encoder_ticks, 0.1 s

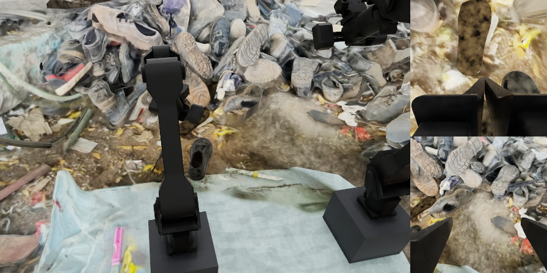R joints 0 70 73 -45 1 0, 351 -242 395, 75 -1 -66, -1 -100 1, 86. L joints -2 126 81 -22 16 30, 480 178 99, 37 -30 -88, -58 -81 3, 0. Camera -357 253 721, 75 -14 -64, -19 -98 0
2050,2842,2883,1541,2061,2047,86,2030,3477,2965,1802,2236,2393,0

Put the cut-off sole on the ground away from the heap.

2050,2842,2883,1541,2061,2047,86,2029,3489,2978,1804,2238,2397,40
